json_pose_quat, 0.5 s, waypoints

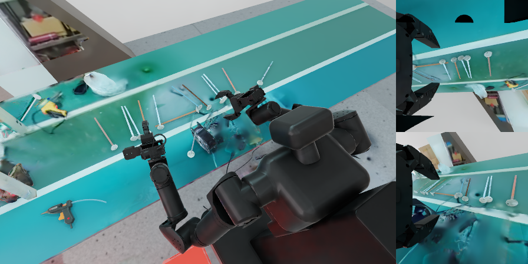R 499 -37 161, 58 39 -71, -74 -10 -67, 108. L 530 363 155, 73 -15 -67, 65 -15 74, 108. Camera -60 403 1057, 45 -25 -85, -48 -88 0
{"right": {"position": [0.499, -0.037, 0.161], "rotation": [0.361, -0.733, 0.563, -0.121], "gripper": 0.108}, "left": {"position": [0.530, 0.363, 0.155], "rotation": [0.315, 0.712, 0.573, 0.258], "gripper": 0.108}}

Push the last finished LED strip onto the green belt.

{"done": true}
